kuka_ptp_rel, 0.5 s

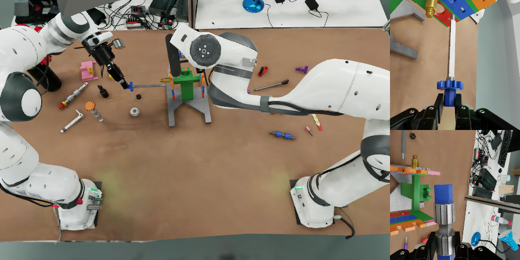R joints 34 2 27 -100 -40 120 -23, 426 -6 468, 64 7 -76, 75 15 65, 30. L joints -10 12 1 -110 -37 80 68, 406 293 289, -63 -54 -57, -61 -12 79, 17. Camera -177 3 1172, 39 0 -92, -1 -100 0

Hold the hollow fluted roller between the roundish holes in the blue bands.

R: PTP_REL {A1 0.73, A2 2.52, A3 0.04, A4 -3.65, A5 -7.42, A6 3.16, A7 10.32}
R: GRIP(0.2)
L: PTP_REL {A1 -0.21, A2 0.16, A3 0.22, A4 0.01, A5 -0.23, A6 0.06, A7 -0.04}
L: GRIP(0.0)
